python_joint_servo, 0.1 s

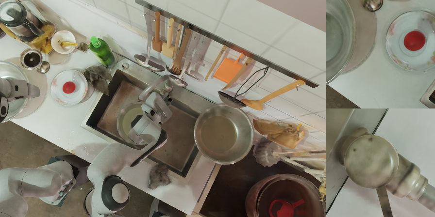R joints 82 65 -51 -108 -104 143 98, 609 -19 266, 97 -21 -9, 19 53 83, 34. L joints 24 -36 12 -152 8 117 40, 281 519 522, 0 0 -100, 58 -82 0, 77. Camera 364 -106 1629, 13 6 -99, 45 -89 0
right.servo_j([1.436, 1.140, -0.887, -1.884, -1.813, 2.492, 1.716])
right.gripper.move(0.034)
left.servo_j([0.411, -0.632, 0.216, -2.658, 0.143, 2.036, 0.695])
left.gripper.move(0.077)

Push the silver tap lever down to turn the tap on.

right.servo_j([1.411, 1.181, -0.863, -1.866, -1.832, 2.473, 1.922])
left.gripper.move(0.078)
